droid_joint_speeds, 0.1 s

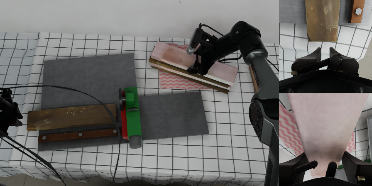R joints 7 133 -114 31 66 -79, 499 -131 70, 12 49 -87, -96 28 3, 63. L joints 25 96 -54 -8 54 -70, 251 415 66, 1 -10 -100, -98 -20 1, 16. Camera -12 -8 876, 43 6 -90, 8 -100 -2

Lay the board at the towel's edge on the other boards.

[0.00, 0.00, 0.10, 0.03, -0.09, -0.06, 0.47, 0.00, 0.00, 0.00, 0.00, 0.00, 0.00, 0.84]
